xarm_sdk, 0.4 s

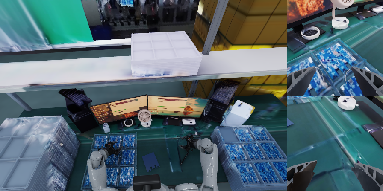R 419 -331 102, 45 57 -68, 84 -54 11, 65. L 423 231 125, 64 -51 -58, -62 -79 1, 62. Camera -51 -6 1248, 68 -1 -73, -5 -100 -4
right.set_servo_cartesian([419.2, -330.8, 101.7, 170.9, -46.2, 64.0])
right.set_gripper_position(701)
left.set_servo_cartesian([423.3, 230.8, 125.3, 179.2, -54.7, -37.6])
left.set_gripper_position(673)

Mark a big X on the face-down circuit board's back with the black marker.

right.set_servo_cartesian([403.1, -343.4, 88.1, 170.8, -41.8, 81.3])
right.set_gripper_position(599)
left.set_servo_cartesian([406.5, 203.4, 121.7, 179.6, -53.3, -47.3])
left.set_gripper_position(572)
